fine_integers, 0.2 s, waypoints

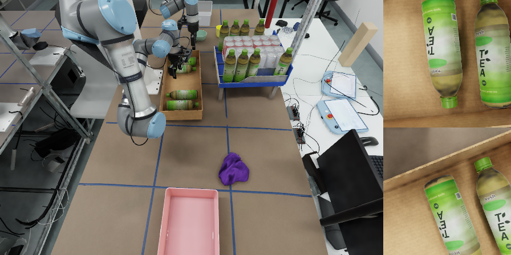R 280 -163 220, 5 5 -100, -31 -95 -6, 82. L 371 132 219, 5 -4 -100, 5 100 -4, 82. Camera 436 -1129 1015, -5 58 -81, 100 5 -3
28016,-16276,21989,-30502,4829,-597,8232,37087,13213,21883,835,30913,-641,8232

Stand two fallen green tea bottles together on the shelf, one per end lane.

23308,-16371,17966,-31432,-370,-26,8266,34310,11934,17834,-800,31409,-35,8227
